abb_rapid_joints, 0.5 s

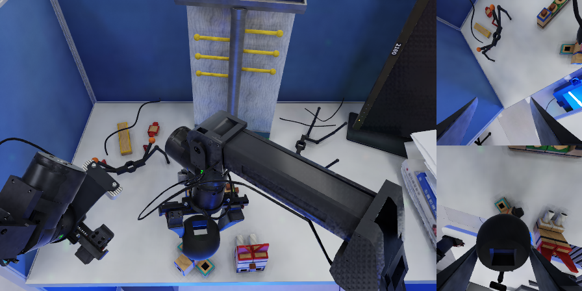R joints 45 122 117 -84 -12 35, 261 23 130, -19 15 -97, 19 -96 -19, 76. L joints -32 65 67 -65 -21 17, 256 235 216, 54 5 -84, -56 -73 -40, 80. Camera -2 2 703, 65 -3 -76, -3 -100 1
T_ROB_R: MoveAbsJ [45.1,122.2,117.4,-83.7,-11.8,34.7], vmax, fine, tool0;
T_ROB_R: g_MoveTo 76.3;
T_ROB_L: MoveAbsJ [-31.6,64.7,67.2,-64.7,-20.6,17.5], vmax, fine, tool0;
T_ROB_L: g_MoveTo 80.3;

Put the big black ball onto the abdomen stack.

T_ROB_R: MoveAbsJ [50.7,123.5,121.9,-86.4,-2.2,18.5], vmax, fine, tool0;
T_ROB_R: g_MoveTo 35.4;
T_ROB_L: MoveAbsJ [-17.4,54.2,61.5,-63.9,-3.7,9.1], vmax, fine, tool0;
T_ROB_L: g_MoveTo 80.7;
